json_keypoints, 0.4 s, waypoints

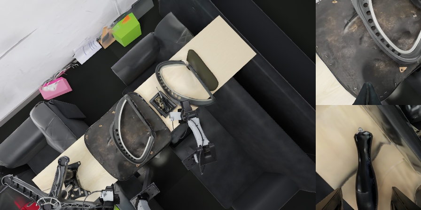R 308 -309 49, 13 16 -98, 85 -53 2, 49. L 229 271 286, 56 -40 -72, -58 -82 1, 0. Camera 373 -160 1466, 6 -5 -100, -60 -80 0
{"right": {"points": [292.4, -328.0, 166.8, 278.9, -290.2, 48.5, 337.4, -326.9, 50.3]}, "left": {"points": [161.0, 319.8, 372.7, 222.8, 263.1, 286.3, 234.3, 279.5, 286.1]}}

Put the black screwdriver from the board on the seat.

{"right": {"points": [292.3, -333.4, 176.0, 282.3, -300.0, 55.9, 343.5, -334.1, 61.9]}, "left": {"points": [161.7, 319.9, 371.7, 222.4, 262.9, 284.7, 233.9, 279.2, 284.3]}}
